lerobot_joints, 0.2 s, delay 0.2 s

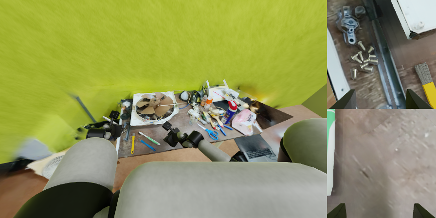R joints 6 27 -40 -111 -3 41 -17, 428 39 55, 38 55 -74, 82 -58 -1, 45. L joints 28 30 23 -129 6 55 -32, 457 339 112, 63 -14 -77, -21 -98 0, 34. Torso joints 705. Base. Camera 63 59 702, 69 1 -72, 1 -100 0
{"right_j1.pos": 5.9, "right_j2.pos": 26.9, "right_j3.pos": -40.2, "right_j4.pos": -111.1, "right_j5.pos": -2.6, "right_j6.pos": 41.3, "right_j7.pos": -16.9, "right_grip.pos": 51, "left_j1.pos": 27.5, "left_j2.pos": 30.3, "left_j3.pos": 22.6, "left_j4.pos": -129.0, "left_j5.pos": 6.3, "left_j6.pos": 55.5, "left_j7.pos": -32.3, "left_grip.pos": 38, "t1.pos": 705.3, "forward.pos": 0.0, "left.pos": 0.0, "turn_left.pos": 0.0}

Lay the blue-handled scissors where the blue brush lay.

{"right_j1.pos": 5.2, "right_j2.pos": 31.9, "right_j3.pos": -36.2, "right_j4.pos": -113.7, "right_j5.pos": 0.3, "right_j6.pos": 42.5, "right_j7.pos": -19.2, "right_grip.pos": 51, "left_j1.pos": 27.5, "left_j2.pos": 30.3, "left_j3.pos": 22.6, "left_j4.pos": -129.0, "left_j5.pos": 6.3, "left_j6.pos": 55.5, "left_j7.pos": -32.3, "left_grip.pos": 39, "t1.pos": 705.3, "forward.pos": 0.0, "left.pos": 0.0, "turn_left.pos": 0.0}
